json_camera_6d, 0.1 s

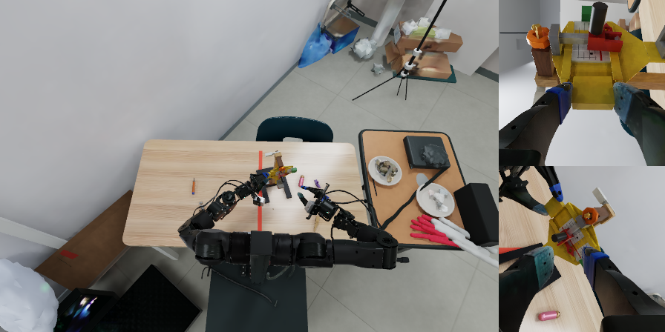R 206 98 1098, -72 -52 47, 39 -85 -35, 24. L 80 47 1201, 84 -48 25, 3 50 86, 34. Camera 1328, 0 -46 -89
{"right": {"position": [0.206, 0.098, 1.098], "rotation": [-0.580, 0.065, -0.812, 0.389, -0.854, -0.346], "gripper": 0.024}, "left": {"position": [0.080, 0.047, 1.201], "rotation": [0.541, 0.720, -0.435, 0.025, 0.503, 0.864], "gripper": 0.034}}

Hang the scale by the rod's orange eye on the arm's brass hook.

{"right": {"position": [0.206, 0.098, 1.098], "rotation": [-0.582, 0.064, -0.811, 0.389, -0.854, -0.346], "gripper": 0.024}, "left": {"position": [0.080, 0.053, 1.205], "rotation": [0.541, 0.720, -0.435, 0.020, 0.506, 0.862], "gripper": 0.000}}
